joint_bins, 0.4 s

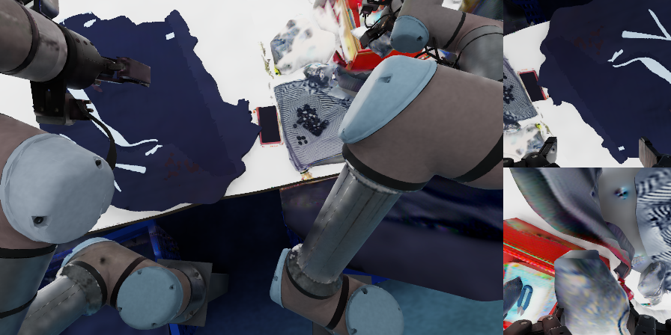R joints 70 -58 80 -131 -78 -52, 787 -311 186, 38 8 -92, -54 83 -15, 65. L joints 71 -126 111 -103 -82 -15, 377 277 439, 49 -3 -87, 2 100 -2, 88. Camera 64 1 819, 37 6 -93, 8 -100 -3

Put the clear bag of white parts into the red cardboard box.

133 180 50 146 118 172 72 128 128 128 128 128 128 255
